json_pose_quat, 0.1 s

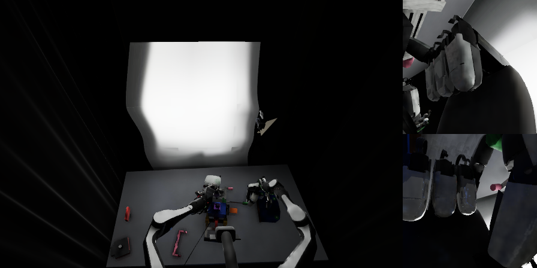R 468 -240 40, -43 74 -52, -76 1 65, 13, tips 31 94 73, 33 54 78, 25 75 10, 40 75 -2, 55 74 -17. L 552 -59 53, -4 -71 -70, 99 -13 7, 7, tips 36 -90 66, 34 -55 68, 16 -73 11, 31 -72 -3, 44 -72 -18. Camera -56 55 1193, 70 -2 -71, -4 -100 -2
{"right": {"position": [0.468, -0.240, 0.040], "rotation": [0.043, -0.504, 0.710, 0.490], "gripper": 0.013, "thumb": [0.031, 0.094, 0.073], "index": [0.033, 0.054, 0.078], "middle": [0.025, 0.075, 0.010], "ring": [0.040, 0.075, -0.002], "little": [0.055, 0.074, -0.017]}, "left": {"position": [0.552, -0.059, 0.053], "rotation": [0.279, 0.702, 0.598, -0.267], "gripper": 0.007, "thumb": [0.036, -0.090, 0.066], "index": [0.034, -0.055, 0.068], "middle": [0.016, -0.073, 0.011], "ring": [0.031, -0.072, -0.003], "little": [0.044, -0.072, -0.018]}}

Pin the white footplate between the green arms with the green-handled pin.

{"right": {"position": [0.469, -0.229, 0.041], "rotation": [0.043, -0.504, 0.707, 0.494], "gripper": 0.000, "thumb": [0.031, 0.095, 0.073]}, "left": {"position": [0.553, -0.059, 0.055], "rotation": [0.278, 0.704, 0.597, -0.267], "gripper": 0.000, "index": [0.034, -0.054, 0.068]}}
